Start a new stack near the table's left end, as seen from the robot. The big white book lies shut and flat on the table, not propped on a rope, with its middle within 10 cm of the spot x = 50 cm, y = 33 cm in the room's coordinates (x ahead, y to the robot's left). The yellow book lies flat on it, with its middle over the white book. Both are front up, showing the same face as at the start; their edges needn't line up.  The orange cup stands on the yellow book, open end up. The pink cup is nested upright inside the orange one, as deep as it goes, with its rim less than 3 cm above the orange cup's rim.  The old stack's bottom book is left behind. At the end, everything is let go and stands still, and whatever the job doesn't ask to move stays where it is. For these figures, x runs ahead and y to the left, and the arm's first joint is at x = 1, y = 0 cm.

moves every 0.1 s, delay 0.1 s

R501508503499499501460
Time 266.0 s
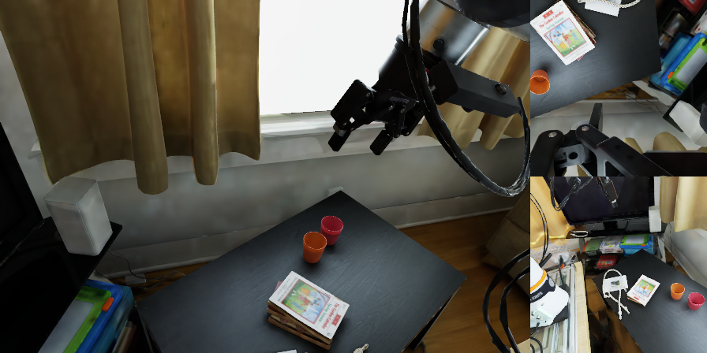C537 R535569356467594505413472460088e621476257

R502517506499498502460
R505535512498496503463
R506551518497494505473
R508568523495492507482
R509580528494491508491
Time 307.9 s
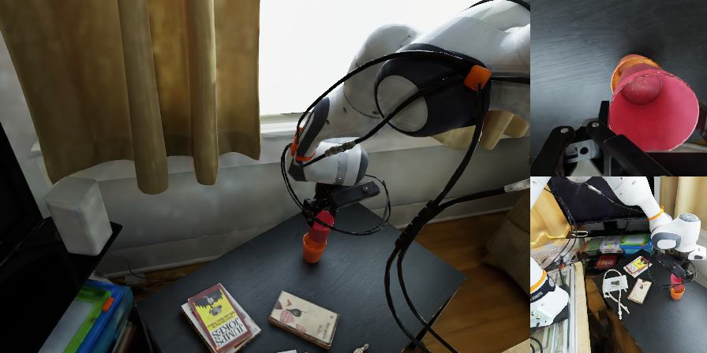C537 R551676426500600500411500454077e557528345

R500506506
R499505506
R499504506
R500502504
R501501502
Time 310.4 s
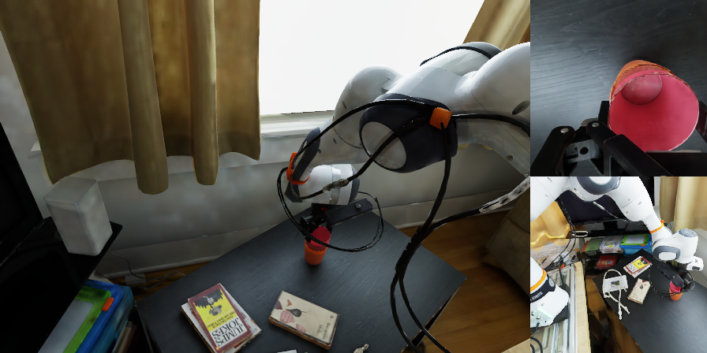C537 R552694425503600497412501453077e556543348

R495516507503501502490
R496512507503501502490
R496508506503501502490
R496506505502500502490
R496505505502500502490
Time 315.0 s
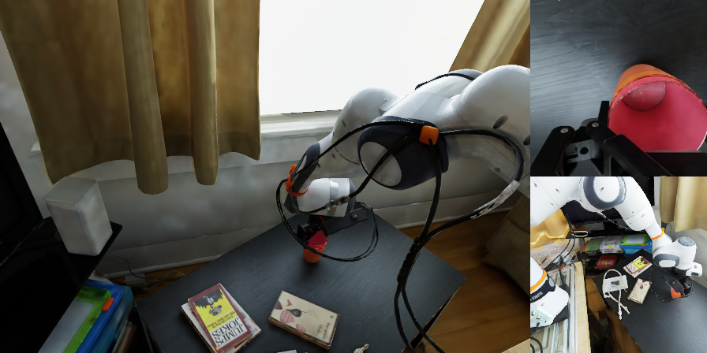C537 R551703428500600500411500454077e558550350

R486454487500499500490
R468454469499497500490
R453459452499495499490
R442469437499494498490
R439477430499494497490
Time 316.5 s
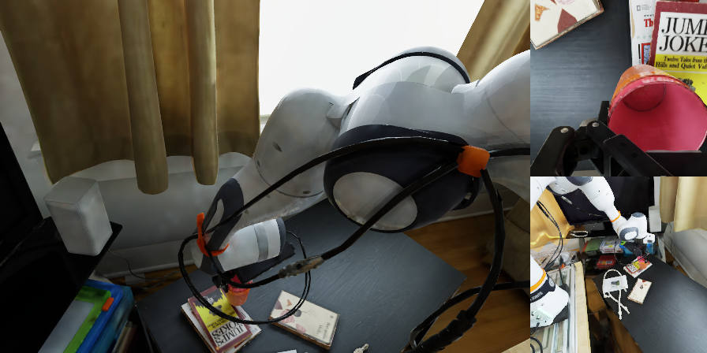C537 R487691377498600500420498439077e533538319

R474495474500496497490
R480503479500496497490
R489512487500497497490
R496518494500498496490
R501518500500498496490
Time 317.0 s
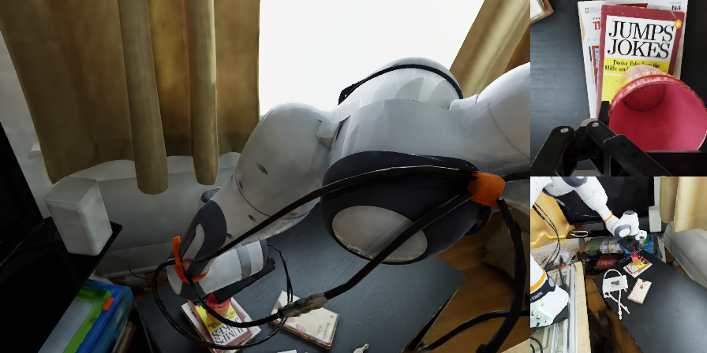C537 R478693368497600500422498438077e530540313

R503514504500498496490
R503507504500498497490
R502501504500498497490
R503501504500498497490
R503501504500498497490
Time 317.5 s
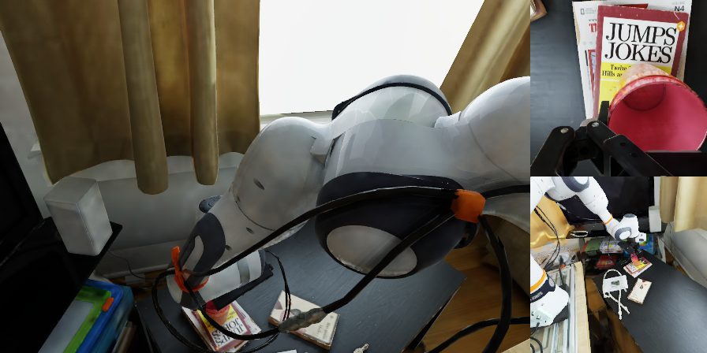C537 R478696368498600500422498438077e529543313

R503501504500498497490
R503501504500498497490
R503501503500498497490
R504501503
R504501503
R504501503
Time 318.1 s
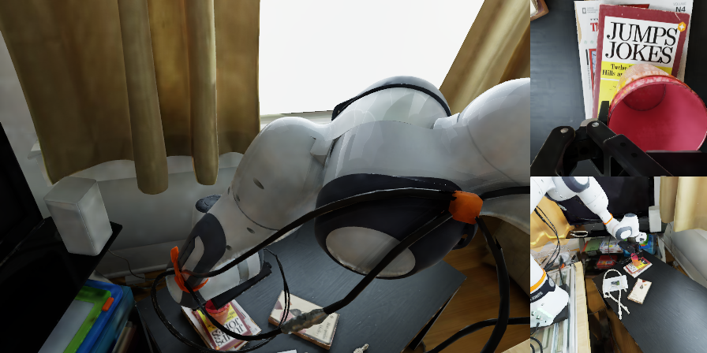C537 R477696368500600499423499436077e529544313

R504501503
R504501502
R504501501
R503501500
R503501500
R503501499
R503501499
R503501499
R503500499
R502500499
R502500499
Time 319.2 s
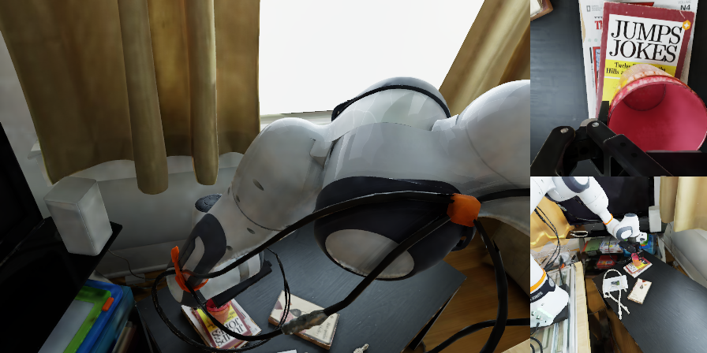C537 R478696369501600500423500436077e529544313

R502500499
R502500499
R502500499500500500514
R502500499500500500512
R502500499500500500512
R500499499500500501506
R493494498
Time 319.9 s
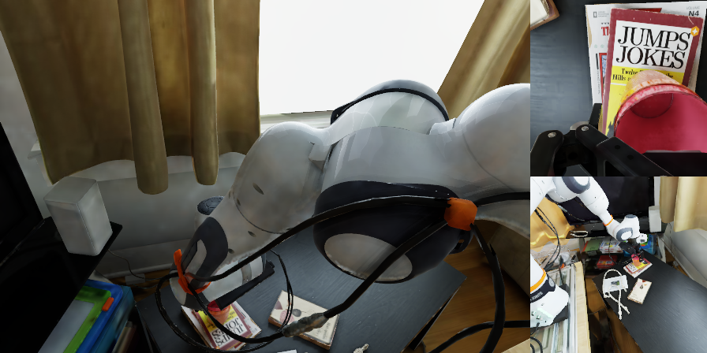C537 R481699369503600500423502436089e529545313

R490491499
R490491499
R491492499
R494494498
R497497498
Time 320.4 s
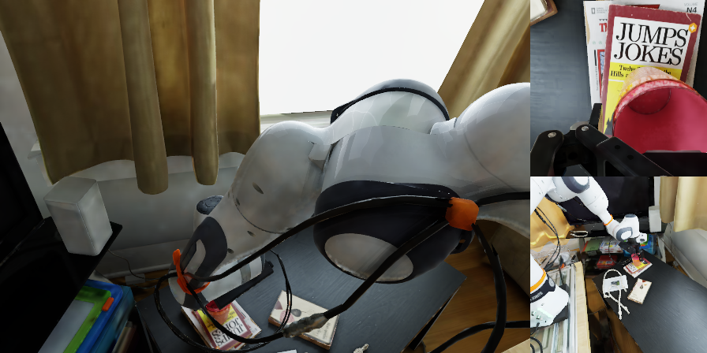C537 R479697369501600501423501436089e529544313

R500499497
R502495498
R503490499
R503478499
R503468499
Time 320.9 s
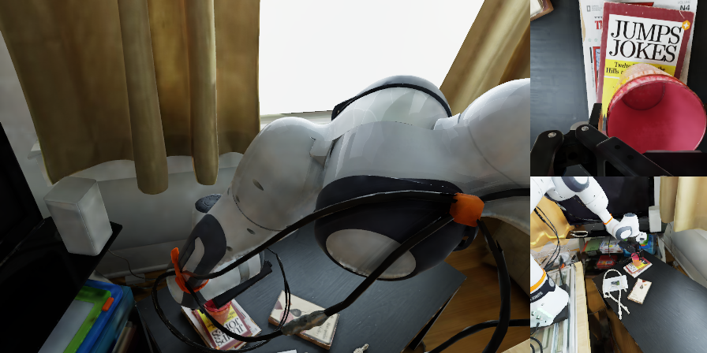C537 R478695369500600500423500436089e530541313

R503458499
R505451499
R507452498
R509456497499499497500
R511467496499499496500
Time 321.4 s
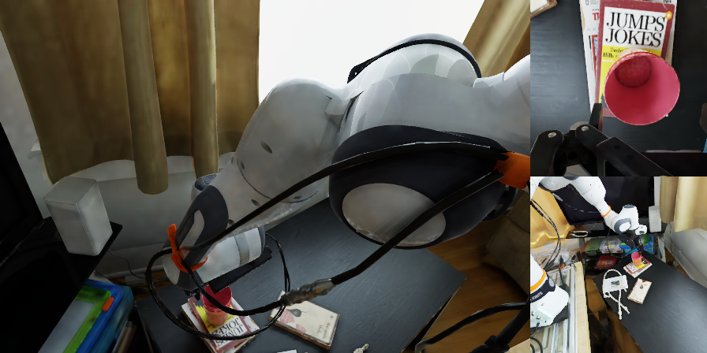C537 R476680370497600501423498437089e531531312

R511476496499499496500
R511486497499499496500
R510493498499500496500
R509496499499500496500
R508497500499500497500
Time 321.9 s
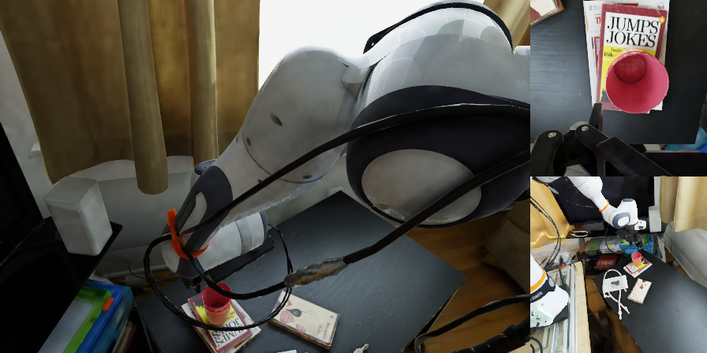C537 R477675369498600500423498436089e533525310

R507497500499500497500
R506497500500500497500
R504497500
R502498500
hold
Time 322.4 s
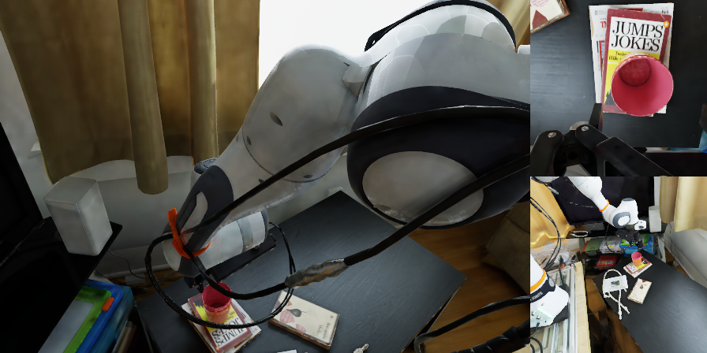C537 R478674369500600500423500436089e533525310

hold
hold
hold
hold
hold
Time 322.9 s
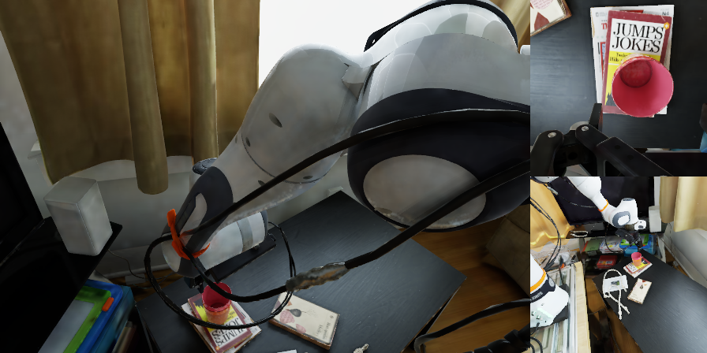C537 R479674369501600500423501436089e532525309

hold
hold
hold
hold
hold
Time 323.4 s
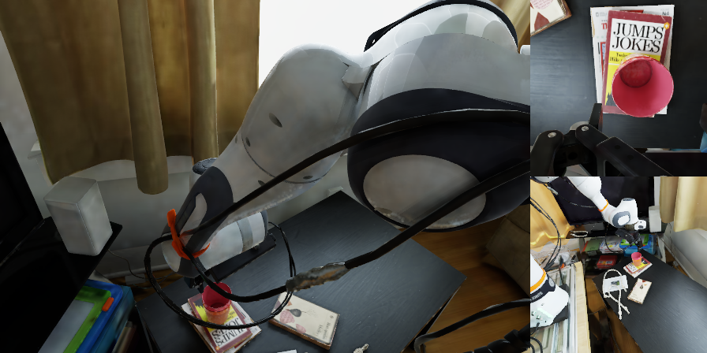C537 R479674369501600500423501436089e532525309

hold
hold
hold
hold
hold
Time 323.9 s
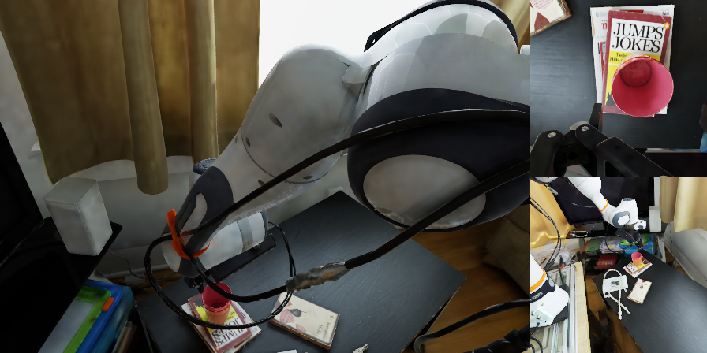C537 R479674369501600500423501436089e532525309

done
